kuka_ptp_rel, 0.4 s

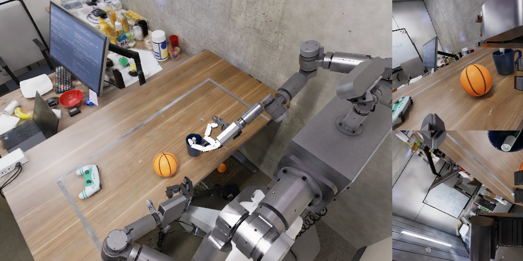R joints -15 102 -13 -75 -133 -18 109, 449 106 215, 100 3 -7, 2 -100 -3, 121, tips -60 -29 152, -101 -166 147, -76 -187 143, -5 -90 64. L joints -82 -46 -127 90 -112 -125 -10, 365 425 150, 93 -1 -36, -1 -100 0, 127, tips -61 48 146, -94 191 126, -72 216 120, -11 105 32. Camera -22 617 1095, 44 -42 -79, -69 -72 0

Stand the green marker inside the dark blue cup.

R: PTP_REL {A1 0.47, A2 -1.83, A3 0.01, A4 -3.66, A5 -3.31, A6 -1.05, A7 3.56}
R: GRIP(124.0)
L: GRIP(127.9)
